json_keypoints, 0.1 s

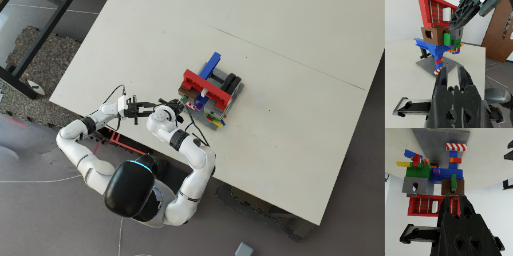R 346 20 226, 71 -11 -69, 13 99 -2, 21. L 305 107 158, 47 -88 0, -88 -47 6, 21. Camera 27 -169 1398, 21 9 -97, 41 -91 0
{"right": {"points": [260.2, 33.2, 309.3, 342.9, -0.1, 226.4, 348.3, 40.4, 225.6]}, "left": {"points": [247.9, 212.6, 157.4, 286.7, 97.2, 159.0, 322.6, 116.4, 156.4]}}

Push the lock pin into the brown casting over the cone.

{"right": {"points": [261.5, 32.0, 308.0, 343.4, -1.8, 224.4, 349.1, 39.4, 223.7]}, "left": {"points": [248.0, 212.7, 157.4, 286.5, 97.2, 158.9, 322.9, 116.8, 156.2]}}
